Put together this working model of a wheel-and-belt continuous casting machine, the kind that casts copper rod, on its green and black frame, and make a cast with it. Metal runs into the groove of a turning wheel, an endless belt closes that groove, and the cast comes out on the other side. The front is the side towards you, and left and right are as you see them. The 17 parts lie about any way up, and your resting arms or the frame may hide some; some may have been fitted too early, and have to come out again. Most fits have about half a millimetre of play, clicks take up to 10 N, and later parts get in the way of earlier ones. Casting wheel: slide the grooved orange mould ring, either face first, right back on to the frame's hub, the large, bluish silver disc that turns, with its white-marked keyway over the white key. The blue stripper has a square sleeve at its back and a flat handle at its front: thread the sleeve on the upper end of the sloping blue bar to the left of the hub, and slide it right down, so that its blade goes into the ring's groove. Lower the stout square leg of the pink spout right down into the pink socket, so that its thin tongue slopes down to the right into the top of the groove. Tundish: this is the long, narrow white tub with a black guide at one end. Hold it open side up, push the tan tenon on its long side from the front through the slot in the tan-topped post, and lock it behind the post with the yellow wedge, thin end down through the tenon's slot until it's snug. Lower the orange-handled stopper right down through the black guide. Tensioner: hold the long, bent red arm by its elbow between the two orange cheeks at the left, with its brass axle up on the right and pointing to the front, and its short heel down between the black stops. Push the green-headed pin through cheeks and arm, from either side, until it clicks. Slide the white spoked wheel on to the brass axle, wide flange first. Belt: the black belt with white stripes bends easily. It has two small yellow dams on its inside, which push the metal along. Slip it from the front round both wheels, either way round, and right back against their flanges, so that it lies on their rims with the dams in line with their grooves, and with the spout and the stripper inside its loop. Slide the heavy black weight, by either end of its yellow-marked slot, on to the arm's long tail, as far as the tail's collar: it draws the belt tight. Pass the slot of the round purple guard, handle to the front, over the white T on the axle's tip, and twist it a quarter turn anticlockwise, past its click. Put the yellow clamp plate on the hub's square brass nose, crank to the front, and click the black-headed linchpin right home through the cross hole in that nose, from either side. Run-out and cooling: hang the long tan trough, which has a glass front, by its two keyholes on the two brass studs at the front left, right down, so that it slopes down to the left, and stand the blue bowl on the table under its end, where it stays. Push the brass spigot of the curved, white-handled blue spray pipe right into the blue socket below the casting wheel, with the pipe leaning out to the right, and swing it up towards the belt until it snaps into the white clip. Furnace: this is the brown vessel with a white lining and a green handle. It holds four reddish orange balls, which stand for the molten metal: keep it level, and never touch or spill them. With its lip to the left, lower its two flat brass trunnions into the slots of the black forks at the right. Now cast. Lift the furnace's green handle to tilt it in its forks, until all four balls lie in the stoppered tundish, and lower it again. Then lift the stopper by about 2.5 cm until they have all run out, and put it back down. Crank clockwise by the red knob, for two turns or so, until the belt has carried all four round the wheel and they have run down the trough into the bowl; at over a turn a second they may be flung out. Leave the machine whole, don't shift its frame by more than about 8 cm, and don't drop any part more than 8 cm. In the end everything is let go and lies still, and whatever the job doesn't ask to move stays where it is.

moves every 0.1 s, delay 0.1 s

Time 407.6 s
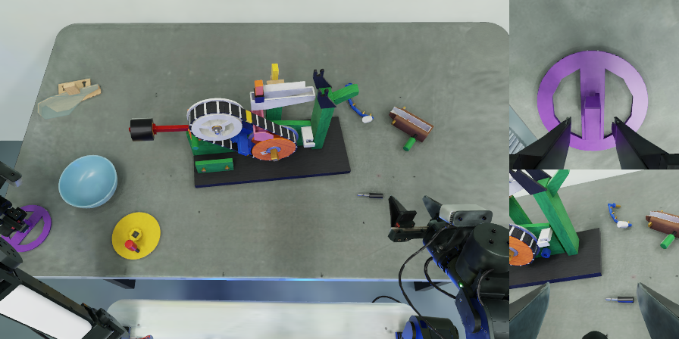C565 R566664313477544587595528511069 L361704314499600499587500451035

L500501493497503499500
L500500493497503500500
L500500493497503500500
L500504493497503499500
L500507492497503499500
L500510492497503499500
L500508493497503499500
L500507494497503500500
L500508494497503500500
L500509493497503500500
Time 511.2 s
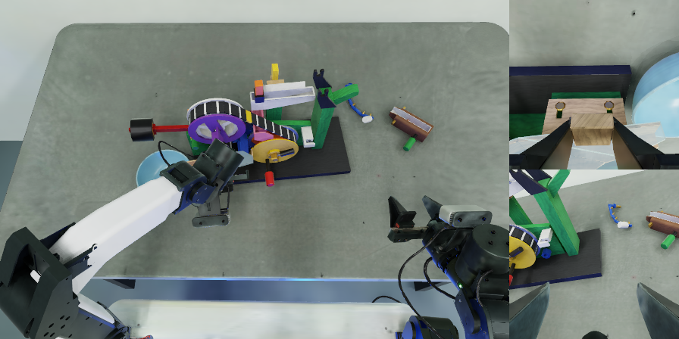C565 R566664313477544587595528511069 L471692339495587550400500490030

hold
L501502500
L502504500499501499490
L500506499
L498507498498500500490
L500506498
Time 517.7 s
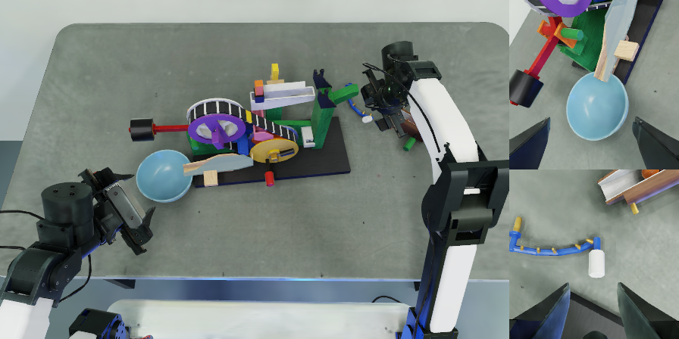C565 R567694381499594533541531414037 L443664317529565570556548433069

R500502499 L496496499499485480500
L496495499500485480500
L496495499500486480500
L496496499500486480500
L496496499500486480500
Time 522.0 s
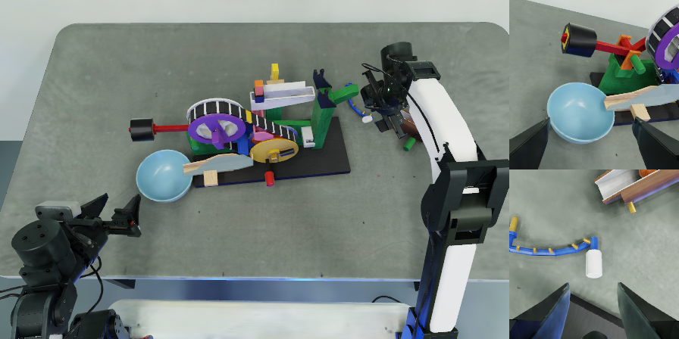C565 R567695381499595532541530414037 L435665316526546585595470487069

R502513505 L499496500
R502511505 L500496500
R500509506 L500496500
R499512506 L499496500
R499511505 L499496500
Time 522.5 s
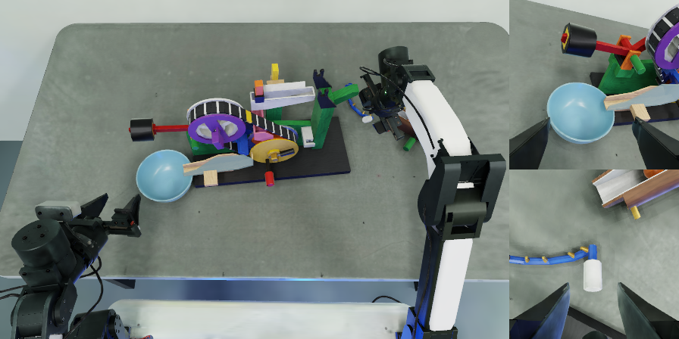C565 R568701383500595531541529413037 L435665316526546585595470487069

R500508504 L500496500
R500507503 L500496500
R499508503 L500496500
R499509503 L499496500
R500508503 L499496500
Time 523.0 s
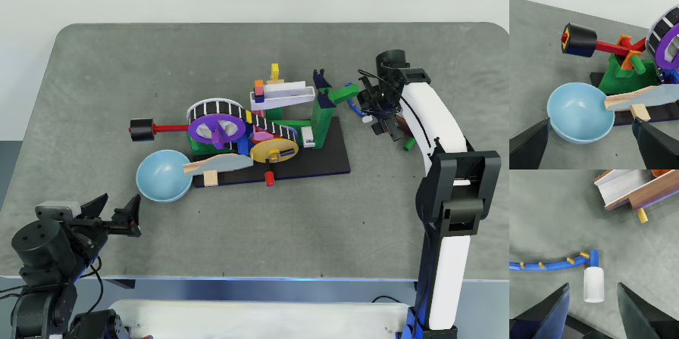C565 R568704384500595531541529413037 L434665316526546585595470487069

R500505502500499501463 L500496500
R499502502500499501463 L500496500
R499501501501500501477 L499496500
R500501500500500501484 L500496500
R500500501500499501484 L500496500
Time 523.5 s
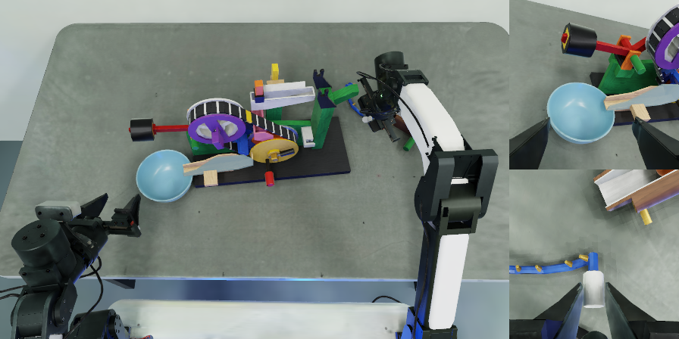C565 R568705384500595532541529413017 L434665316526546585595470487069

R500500500500499501484 L499496500
L499496500
L500496500
L500496500
L499496500
L500496500
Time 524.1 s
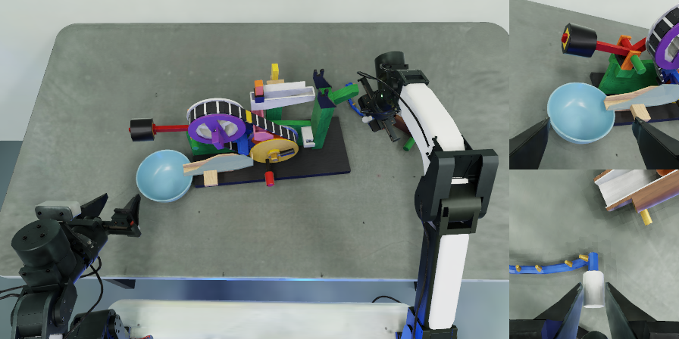C565 R568705384499595532541529413017 L434665316526546585595470487069

L500496500
L500496500
L500496500
L499496500
L500496500
L500496500
L499496500
L499496500
L500496500
L500496500
L499496500
L500496500
L500496500
L499496500
L500496500
L500496500
L499496500
L499496500
L500496500
L500496500
R499492500 L500496500
R500483500 L500496500
R509475494500497501490 L499496500
R517470487500494502490 L499496500
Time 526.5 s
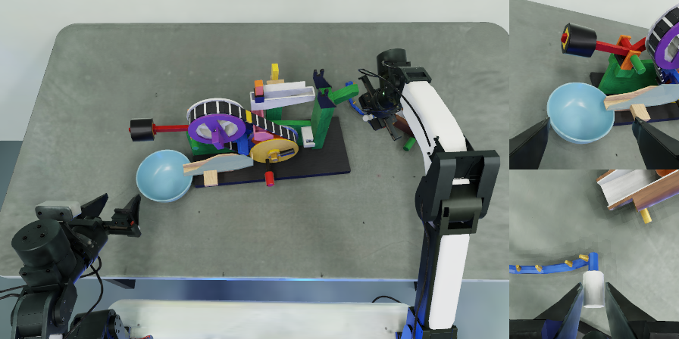C565 R568702384497595531542529414017 L435665316526546585595470487069

R525472480501491503490 L500496500
R526477477501490503490 L500496500
R523480476502488503490 L500496500
R521480474503488503490 L500496500
R520480473504487504490 L500496500
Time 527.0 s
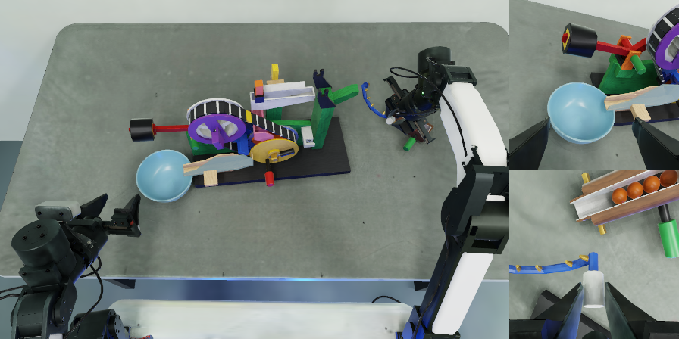C565 R579691372487594531552533421017 L434665316526546585595470487069

R520481473505487504490 L500496500
R512487483504491502490 L500496500
R509487481505491502490 L500496500
R509485475506489503490 L499496500
R515481470508488504490 L499497501
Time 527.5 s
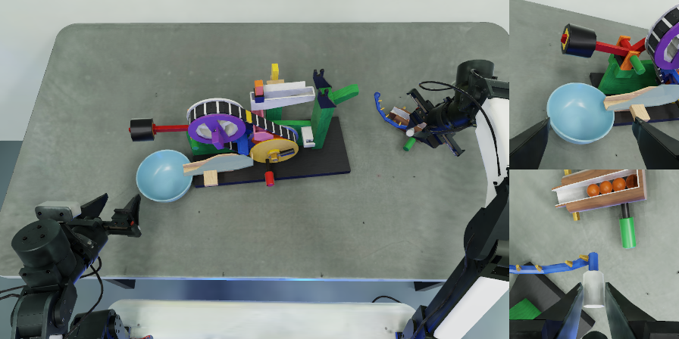C565 R586685360476591533561541432017 L435664315526545585595470487069

R510486482506492502490 L500497501
R499490479505491499490 L500497501
R492491471505488496490
R494489471505488496490 L500498500
R487495476502490490490 L499498500
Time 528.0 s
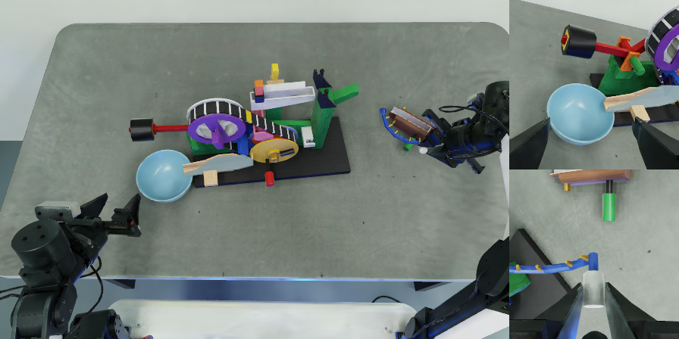C565 R587680347472589536571544446017 L435664316526545586595470487069

R478502478497492485490 L499498500
R476503478497493480490 L500498500
R480502479498494479490 L501498500
R486500479499496478490 L500498500
R488498480501496478490 L500498500
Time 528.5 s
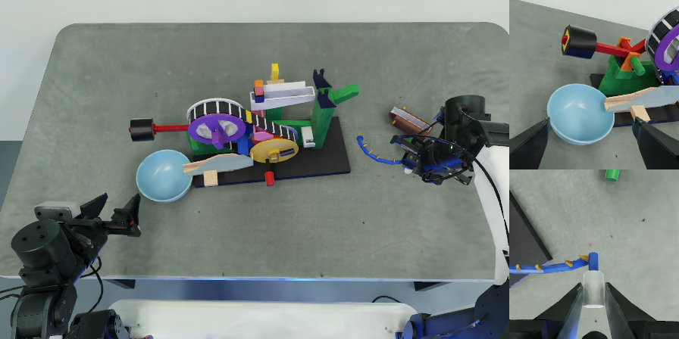C565 R575682336493596529588520456017 L434664316526545586595470487069

R491495480503497478490
R493493480504496479490 L499498500
R496491481506497479490
R498490482508497479490
R500487484510497480490
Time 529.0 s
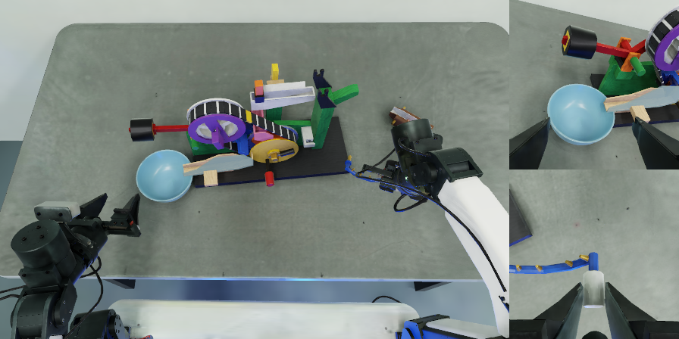C565 R570681325521592534594492466017 L434664316525545586595470487069

R501485486511496480490
R501482488513496481490
R501481489514496482490
R496483497515494484490
R491485505514492485490
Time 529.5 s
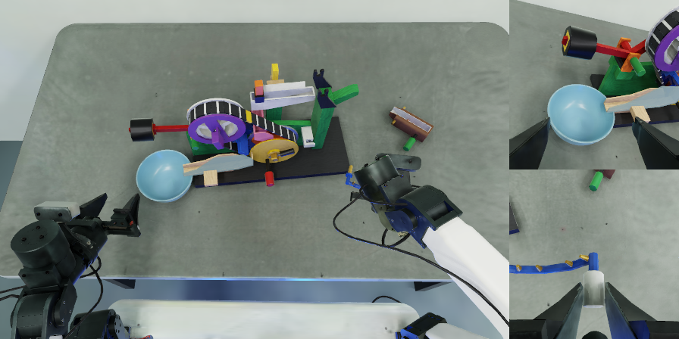C565 R568676319539576552592470474017 L434664316526544586595470487069

R482491517511490487490
R476495525507489488490
R477498524505491491490
R476499524504491492490
R474500524504490492490
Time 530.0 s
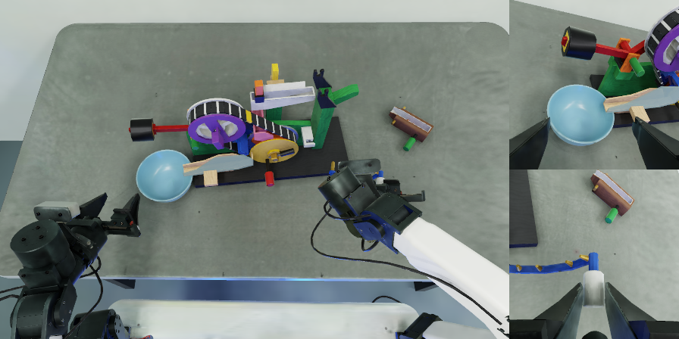C565 R558677327541566563589456488017 L434664316526544586595470487069

R472502524504489492490
R471503523504490491490
R473502522504491492490
R476502519504492493490
R485498514504495496490
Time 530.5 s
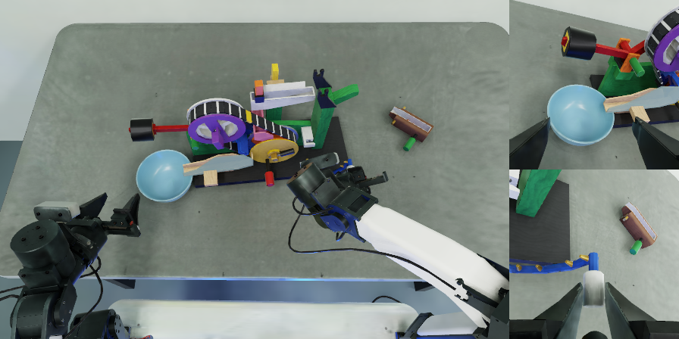C565 R545683336538561569583444504017 L434664316526544586595470487069

R487497512504496497490
R488497510504497497490
R488498509504497497490
R491497508504498497490
R492496508504499498490
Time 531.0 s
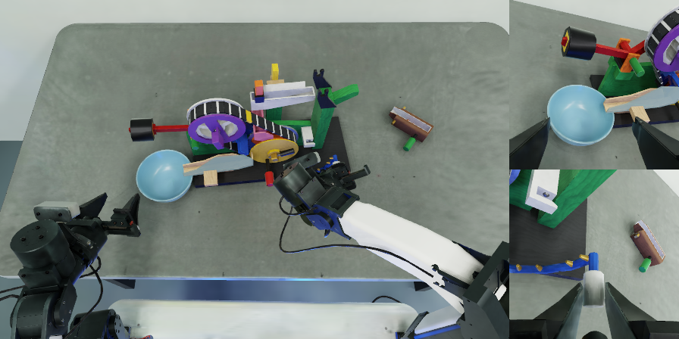C565 R540685339537558572579439509017 L434664316526544586595470487069

R495495506504500499490
R496494507503500500490
R497494509503500500490
R496494510503500500490
R497495509503501500490
